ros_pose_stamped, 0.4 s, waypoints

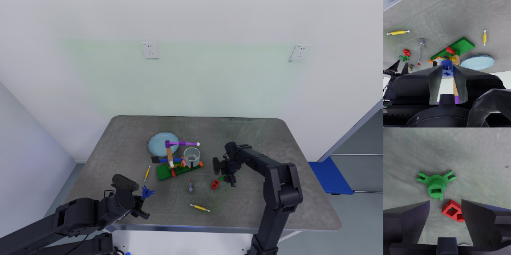R 335 -210 50, -2 19 -98, -100 -6 1, 42. L 153 161 219, 57 -29 -77, 44 90 -1, 14. Camera -75 -39 849, 70 1 -71, 2 -100 0
right_pose: {position: {x: 0.3349, y: -0.2103, z: 0.0496}, orientation: {x: -0.725, y: 0.682, z: 0.073, w: 0.064}}
right_gripper: {position: 0.0421}
left_pose: {position: {x: 0.1527, y: 0.1607, z: 0.2190}, orientation: {x: 0.210, y: 0.916, z: -0.080, w: 0.332}}
left_gripper: {position: 0.0135}

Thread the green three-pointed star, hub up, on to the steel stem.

right_pose: {position: {x: 0.3488, y: -0.2188, z: 0.0525}, orientation: {x: -0.743, y: 0.663, z: 0.068, w: 0.060}}
left_pose: {position: {x: 0.1528, y: 0.1608, z: 0.2190}, orientation: {x: 0.209, y: 0.916, z: -0.079, w: 0.333}}
left_gripper: {position: 0.0000}
